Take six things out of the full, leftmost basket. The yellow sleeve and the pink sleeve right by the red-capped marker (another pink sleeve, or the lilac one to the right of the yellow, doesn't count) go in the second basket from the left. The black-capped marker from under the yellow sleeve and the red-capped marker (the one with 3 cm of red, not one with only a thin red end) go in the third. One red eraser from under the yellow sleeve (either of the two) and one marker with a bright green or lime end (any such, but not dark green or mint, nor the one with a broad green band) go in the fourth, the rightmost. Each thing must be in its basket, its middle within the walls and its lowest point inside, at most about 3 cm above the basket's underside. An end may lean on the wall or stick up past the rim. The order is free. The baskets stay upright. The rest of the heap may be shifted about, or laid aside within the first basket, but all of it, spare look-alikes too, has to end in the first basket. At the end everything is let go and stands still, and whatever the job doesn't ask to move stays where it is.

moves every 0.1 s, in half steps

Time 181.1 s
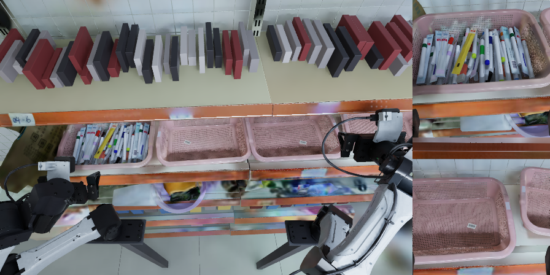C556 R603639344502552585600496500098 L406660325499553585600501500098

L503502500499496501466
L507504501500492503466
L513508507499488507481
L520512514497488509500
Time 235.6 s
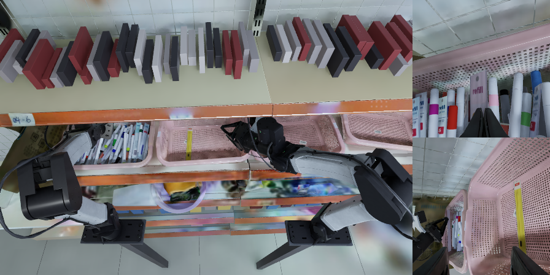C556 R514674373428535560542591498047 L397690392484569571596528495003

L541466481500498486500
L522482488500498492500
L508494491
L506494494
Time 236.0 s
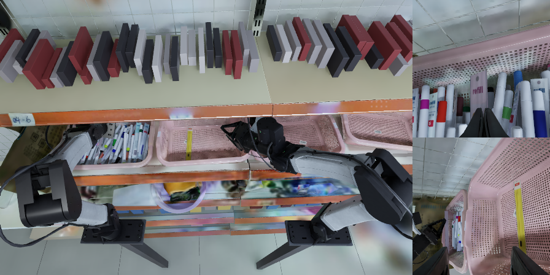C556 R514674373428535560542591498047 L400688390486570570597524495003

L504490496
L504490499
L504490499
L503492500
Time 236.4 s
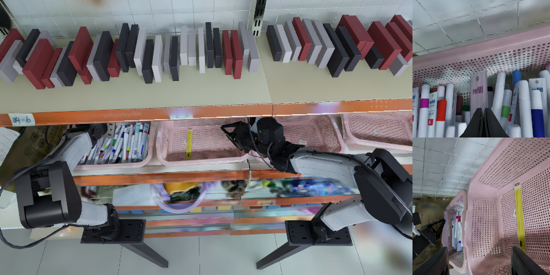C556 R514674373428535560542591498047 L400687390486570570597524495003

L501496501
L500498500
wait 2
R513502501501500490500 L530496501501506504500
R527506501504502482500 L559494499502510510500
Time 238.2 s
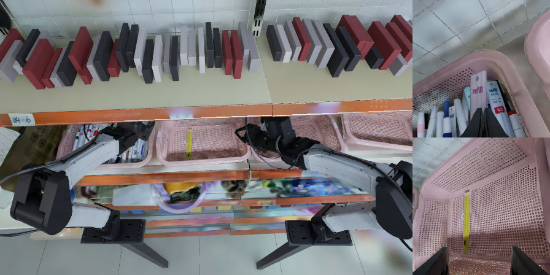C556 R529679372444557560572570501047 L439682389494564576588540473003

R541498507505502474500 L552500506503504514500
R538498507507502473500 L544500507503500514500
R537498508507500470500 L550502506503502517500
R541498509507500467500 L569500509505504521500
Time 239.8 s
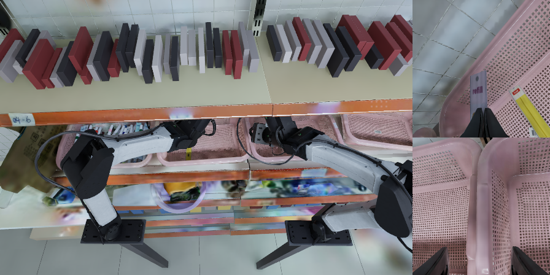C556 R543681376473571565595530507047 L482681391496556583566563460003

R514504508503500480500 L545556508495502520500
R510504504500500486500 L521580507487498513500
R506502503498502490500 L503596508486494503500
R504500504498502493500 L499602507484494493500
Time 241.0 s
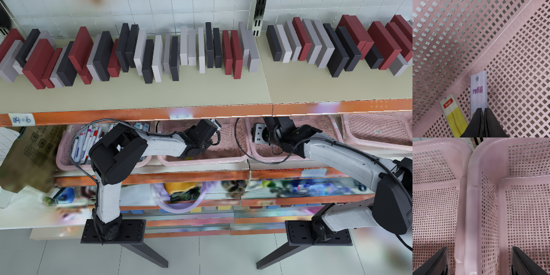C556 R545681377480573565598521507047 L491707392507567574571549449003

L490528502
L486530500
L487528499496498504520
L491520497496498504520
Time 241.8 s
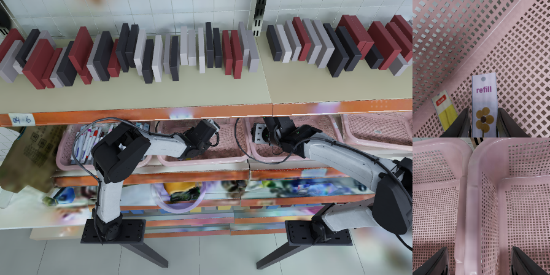C556 R545681377480573565598521507047 L490711392507568573571548449022

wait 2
L497472486
L494446472499498499500
L494446472
L483422469501494490500
L474416466501490484500
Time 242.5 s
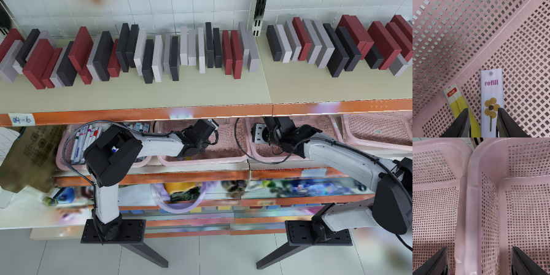C556 R545681377480573565598521507047 L488704389507568573574545450022

L464410459500486483500
L474428469500488486500
L460442467496488487500
L442458463491486489500
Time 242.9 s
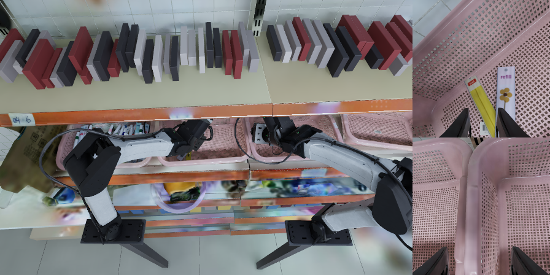C556 R545681377480573565598521507047 L484694385508567573581539456022

L423456456490484487500
L440460467494486489500
L436468471493486490500
L430484468490488493500
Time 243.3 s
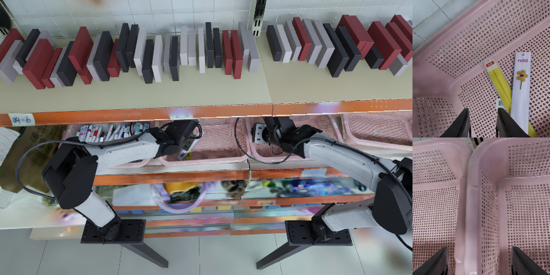C556 R545681377480573565598521507047 L475688382506569572586533462022

L412490461486488495500
L432486467490492493500
L436484468490492493500
L432492467489492492500
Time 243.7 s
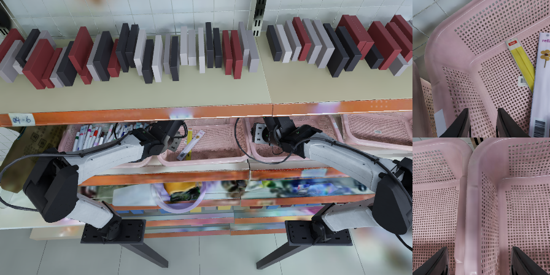C556 R545681377480573565598521507047 L463687378503572570590529467022

L416496463486490492500
L435494467489492494500
L440494467489494494500
L435500467487494493500
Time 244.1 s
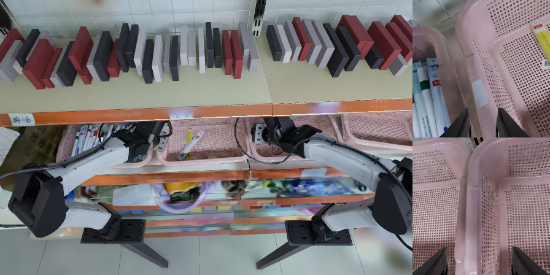C556 R545681377480573565598521507047 L452686376501574567593525472022

L417506461483492492500
L436502468487496493500
L443504467486498495500
L440510467486500495500
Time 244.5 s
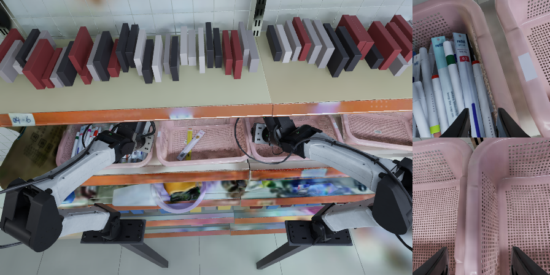C556 R545681377480573565597521507047 L438686373498578562596518480022

L426512464483498495500
L444508468486500495500
L450508468486504495500
L446512467484504493500
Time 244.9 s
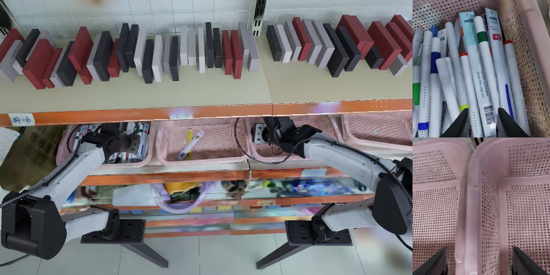C556 R545681377479573565597521507047 L428687371496582557598514486022

L429514464483500492500
L450510468487504493500
L457510469487506493500
L453510471486506492500
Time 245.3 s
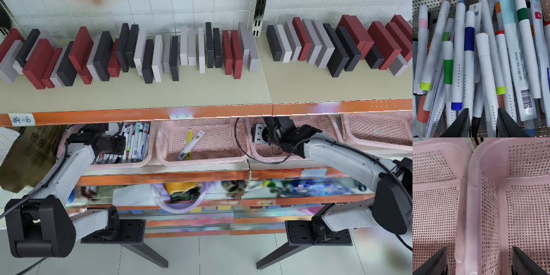C556 R545681377479573565597521507047 L414690367495586551599509493022

L436512468484502490500
L454508475489504492500
L460504481489506492500
L462498488491508492500
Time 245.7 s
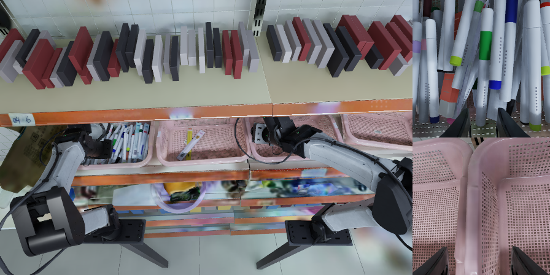C556 R545681377479573565597521507047 L402694363496590543600505499022

L455496489491504492500
L462494491493506493500
L479490493496508493500
L492496500494510494500
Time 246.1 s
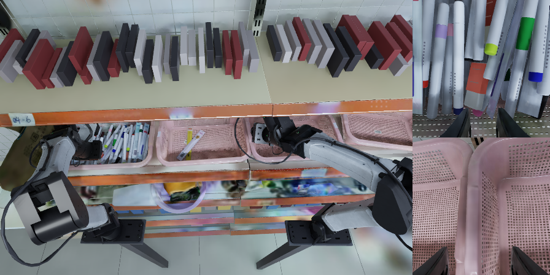C556 R545681377479573565597521507047 L395695361497592538600502503022

L499502504494510494500
L503506506494510497500
L502504507496508496500
L500500508497506497500
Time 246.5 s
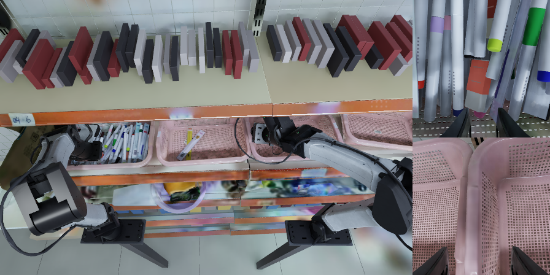C556 R545681377479573565597521507047 L394698361499594533600500502022

L496498510499506499500
L496498510499506499500
L496494510500506500500
L497488511501506501500
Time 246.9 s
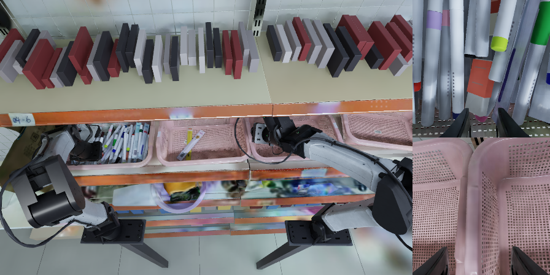C556 R545681377479573565597521507047 L393701361501596530600498502022

L499484510504506501500
L500482508504506501500
L502484507504506501500
L502484507504506501500
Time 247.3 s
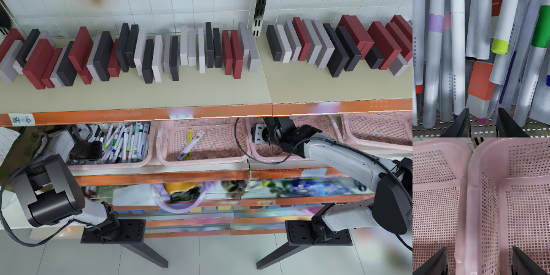C556 R545681377479573565597521507047 L393701362501595530600499501022

L501486504504506501500
L503490503
L503492500
L504492499
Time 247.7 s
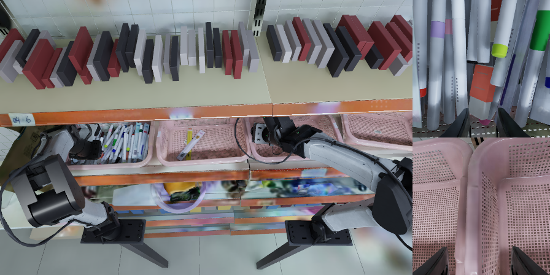C556 R545681377479573565597521507047 L393700363500595531600500499022

L504494499
L503496500
hold
hold
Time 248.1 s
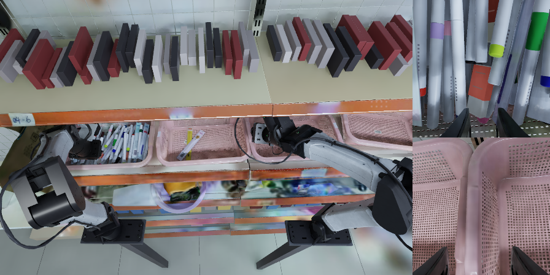C556 R545681377479573565597521507047 L393699363501595532600499499022

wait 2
L499506504499506499494
L496512510499512499494
L495518514497520500489
L495524517497524500491
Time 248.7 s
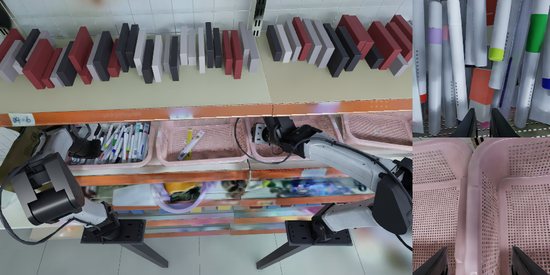C556 R545681377479573565597521507047 L393700364503595531600499494010

L495528520500524500494
L495528523501524501500
L496530521501516501500
L499530521503512503500
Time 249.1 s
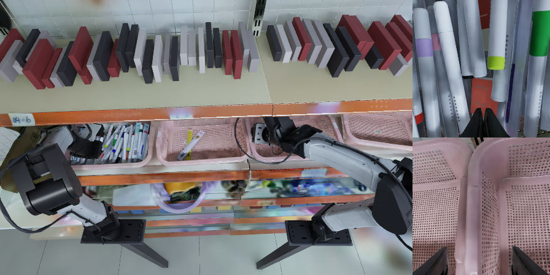C556 R545681377479573565597521507047 L392704366506595529599498484004

L499522516504506501500
L500516511
L501516504
L504518499
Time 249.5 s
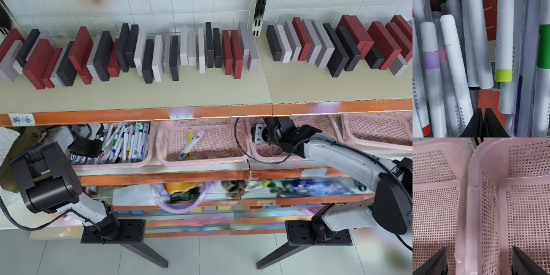C556 R545681377479573565597521507047 L391704368505595532599500483004

L506518497496502499523
L507518496496502499523
L506518494496502499513
L503512494
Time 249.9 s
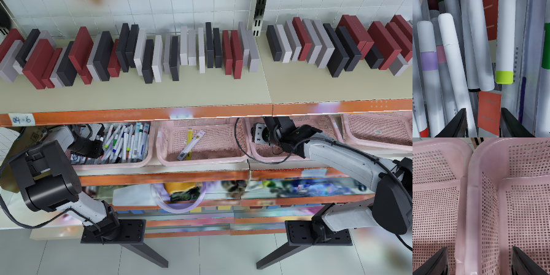C556 R545681377479573565597521507047 L391705368506595531599500483026

L503508494
L503504497
L506508497
L508512497
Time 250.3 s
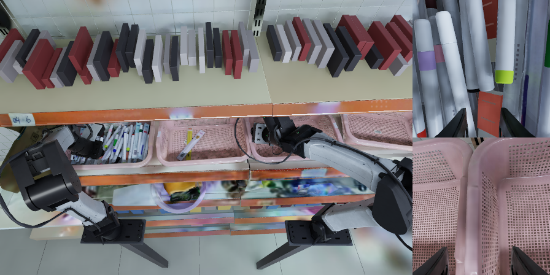C556 R545681377479573565597521507047 L391706368506595531598500482026

L511514500
L510514501
L506508503
L501504501
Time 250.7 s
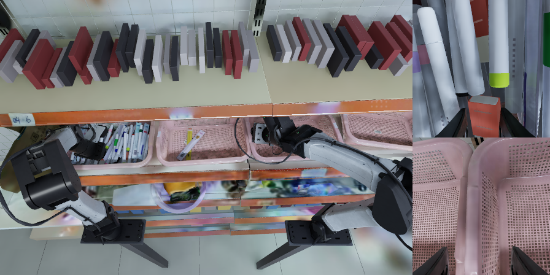C556 R545681377479573565597521507047 L393708368507595530598499481026

L500506503
L500510506
L502514507
L502516507
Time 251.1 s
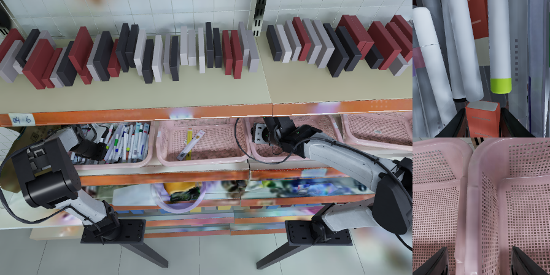C556 R545681377479573565597521507047 L393710368507595530598499480026

L499510504
L496504504
L496498504
L497498503
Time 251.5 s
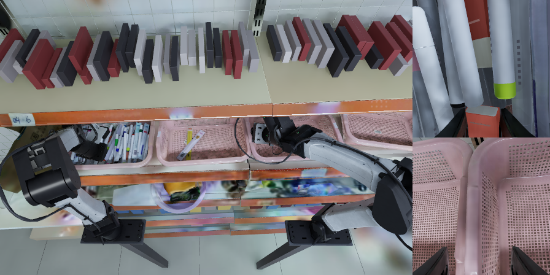C556 R545681377479573565597521507047 L394711368507595530598499480026

L497498503
L497498503
L497498503500496500494
L496498501500496500494
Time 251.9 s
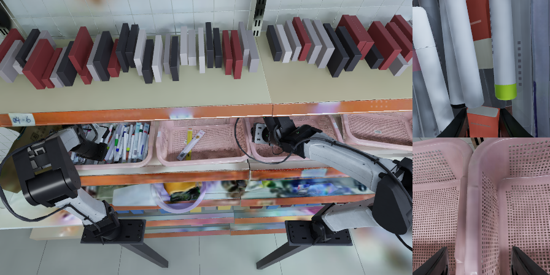C556 R545681377479573565597521507047 L394711368507595530598499481024

L496498501500498500488
L496498501500498500488
L496498501501500501488
L497498503501500501489
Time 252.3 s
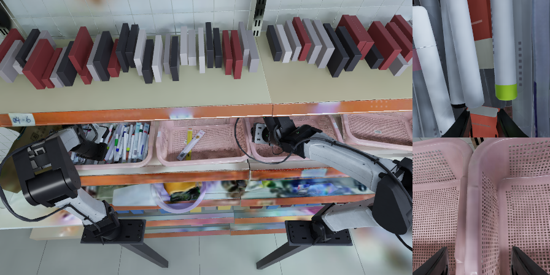C556 R545681377479573565597521507047 L394711368507595530598498482020

L497498503501500501494
L496498501501500501494
L499478499501500501494
L499458496501500501504
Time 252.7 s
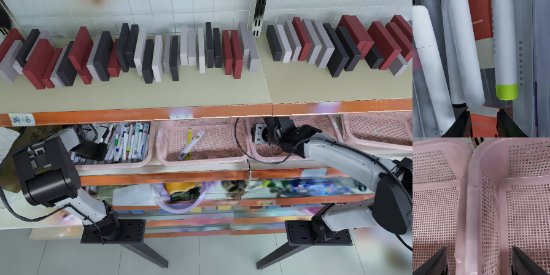C556 R545681377479573565597521507047 L394711368507595530598498482020

L517426488513496504500
L532396484526492508500
L558388481534490517500
L578406478533488521500
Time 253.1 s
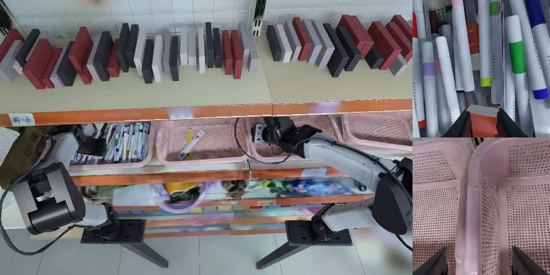C556 R545681377479573565597521507047 L399695368499589545598509484020

L573436476524486521500
L553452480520482520500
L518476484511480514500
L498492487504482507500
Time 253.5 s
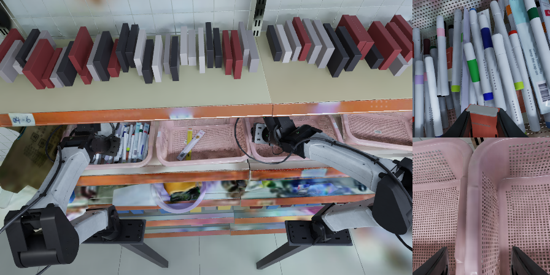C556 R545681377479573565597521507047 L410686367492583555597519487020

L487504490499486504500
L490506490499492501500
L494506492
L496506493
